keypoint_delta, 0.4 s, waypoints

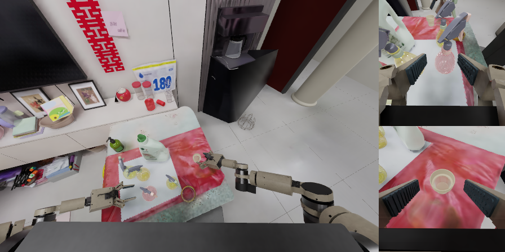R 77 814 337, -57 71 42, 59 0 81, 75. L -303 745 117, 74 61 30, 38 0 -93, 57. Base. Camera 896, 0 80 60, 100 0 0

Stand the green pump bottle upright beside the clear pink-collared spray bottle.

R500500500497500496502500504 L371537525448555507425546505 B500500500
